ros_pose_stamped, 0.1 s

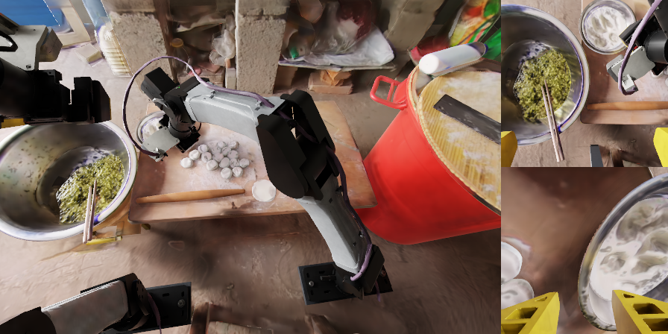R 408 155 58, 30 27 -92, 66 64 40, 36. L 273 272 314, 44 -1 -90, 1 -100 1, 94. Camera -10 39 601, 49 -13 -86, -13 -99 7
right_pose: {position: {x: 0.4077, y: 0.1553, z: 0.0582}, orientation: {x: 0.384, y: 0.900, z: 0.186, w: 0.086}}
right_gripper: {position: 0.0359}
left_pose: {position: {x: 0.2729, y: 0.2719, z: 0.3137}, orientation: {x: 0.974, y: 0.004, z: 0.227, w: 0.006}}
left_gripper: {position: 0.0944}

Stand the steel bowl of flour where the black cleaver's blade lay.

right_pose: {position: {x: 0.4162, y: 0.1581, z: 0.0424}, orientation: {x: 0.386, y: 0.899, z: 0.188, w: 0.085}}
